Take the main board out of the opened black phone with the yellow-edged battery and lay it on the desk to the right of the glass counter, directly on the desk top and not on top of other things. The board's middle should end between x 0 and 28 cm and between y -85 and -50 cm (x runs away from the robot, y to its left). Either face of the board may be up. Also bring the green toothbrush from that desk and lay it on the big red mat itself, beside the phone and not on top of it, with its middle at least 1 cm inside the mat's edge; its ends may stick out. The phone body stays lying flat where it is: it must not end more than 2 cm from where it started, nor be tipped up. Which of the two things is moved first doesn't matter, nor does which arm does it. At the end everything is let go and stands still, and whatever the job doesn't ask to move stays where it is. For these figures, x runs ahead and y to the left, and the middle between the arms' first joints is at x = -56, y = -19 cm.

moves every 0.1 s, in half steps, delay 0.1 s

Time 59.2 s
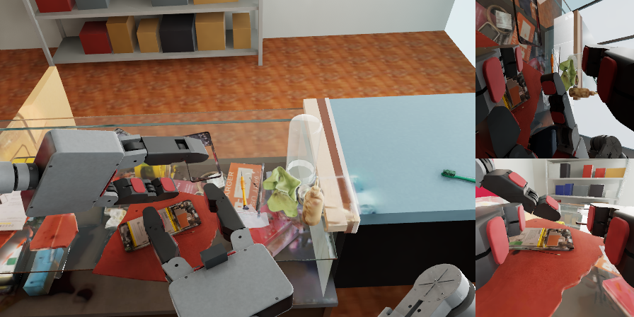C545 R466663377455509589589501545106e572644319 L467651392570550551559419499106e369652303

hold
R503504500 L503502497
R503508500 L503506494
R503508500 L502504496
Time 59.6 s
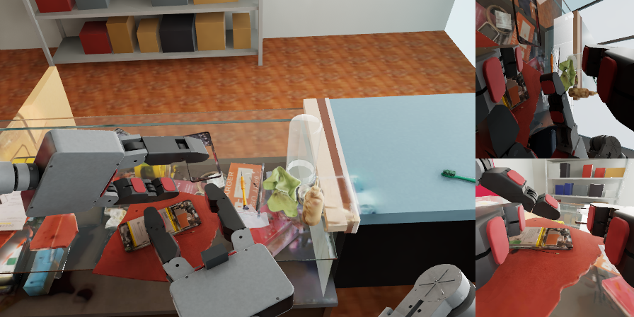C545 R467663378455509589589500545106e572645319 L467651392570550551558419499106e369653303

R503506500 L502506496
R503506500e506518492 L502506496
R503506500e506520492 L502506496
R501506499 L500504497
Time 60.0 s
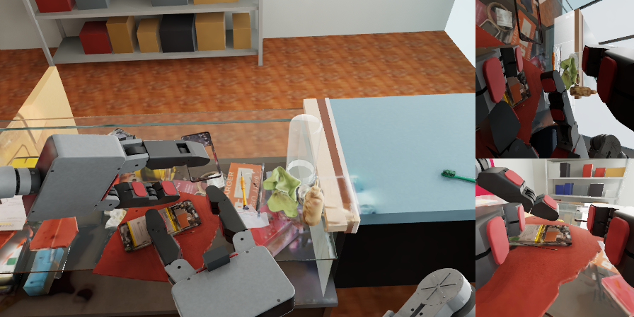C545 R467665377455509589589501545106e573646318 L467653390570550551559419499106e369654302

R501502499 L501504499
R501504499 L500504500
R500504500 L500504500
R500504500 L501504499
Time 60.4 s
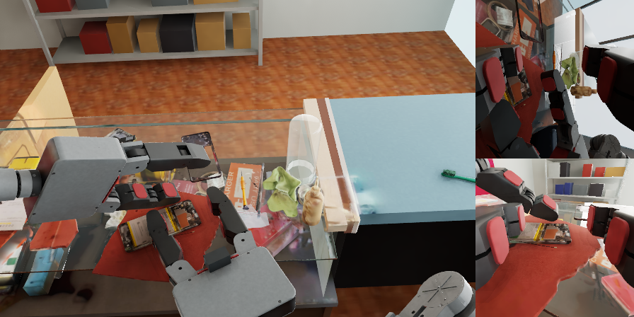C545 R468665378455509589589501545106e574648318 L468654390570550551558419499106e369654302

Re506516492 L501504499
Re506518492
R500504500 L500502500
L500504500
